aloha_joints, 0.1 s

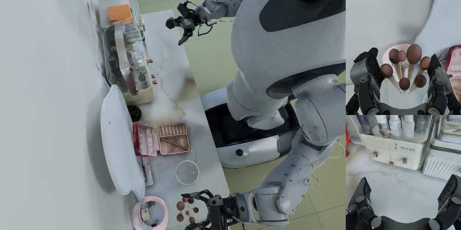R joints -144 -85 127 -130 -65 -37 -1, 248 -345 188, 93 24 -28, 25 -97 -2, 121. L joints 109 -85 -129 -129 55 -34 -31, 383 390 300, 98 -15 -16, -15 -99 -1, 76. Camera 401 309 961, -8 -32 -94, -97 24 0
[1.896, -1.487, -2.256, -2.248, 0.952, -0.600, -0.538, 0.63, -2.517, -1.477, 2.210, -2.269, -1.127, -0.645, -0.014, 1.00]

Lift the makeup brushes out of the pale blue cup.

[2.044, -1.612, -2.295, -2.221, 1.063, -0.729, -0.330, 0.29, -2.517, -1.477, 2.210, -2.269, -1.127, -0.645, -0.014, 1.00]
